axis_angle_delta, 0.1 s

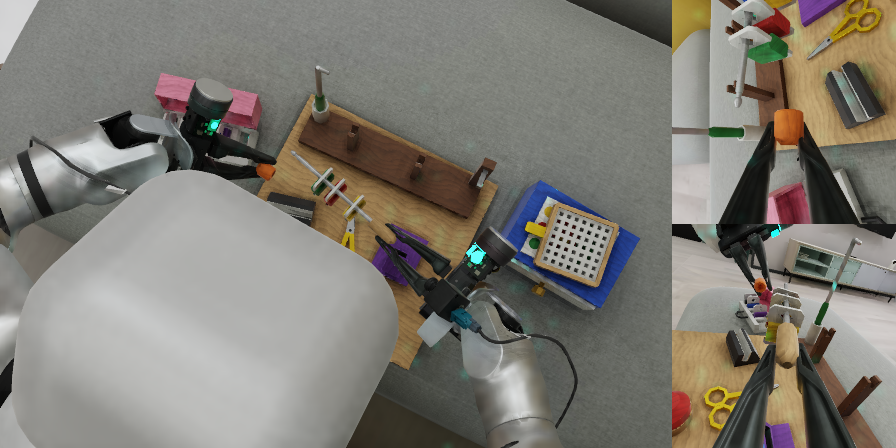R 255 -43 117, 22 98 -1, 94 -21 28, 13. L 255 121 105, 39 -73 -57, -79 5 -61, 15. Camera 114 -53 1007, 14 8 -99, 49 -87 0

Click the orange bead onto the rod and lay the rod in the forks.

right position: 0.0 0.0 0.0; gripper: 0.0
left position: 3.7 0.5 1.6; rotation: 0.17 -0.79 -0.60 9.6; gripper: 0.0
